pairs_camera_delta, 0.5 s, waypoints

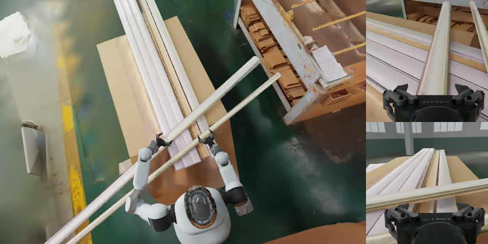R 163 78 1700, -41 -66 63, 89 -44 12, 102. L -124 119 1725, 51 -42 75, 80 54 -24, 102. Camera 1750, -6 -38 -92

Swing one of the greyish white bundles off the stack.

L: position x=+25 y=-15 z=+23 rotation rx=-4.5 ry=+2.0 rz=+10.8
